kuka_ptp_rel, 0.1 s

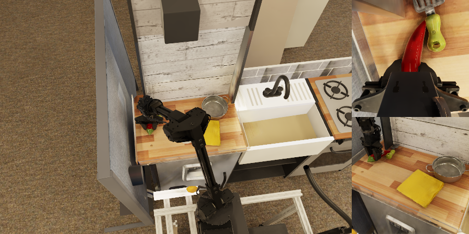R joints 29 30 6 -3 52 37, 326 177 22, 1 1 -100, -9 -100 -1, 25. Camera -161 122 913, 50 -4 -86, -9 -100 -1

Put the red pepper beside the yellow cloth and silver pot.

PTP_REL {A1 0.68, A2 -1.63, A3 2.17, A4 -0.03, A5 -0.34, A6 0.86}
GRIP(11.8)
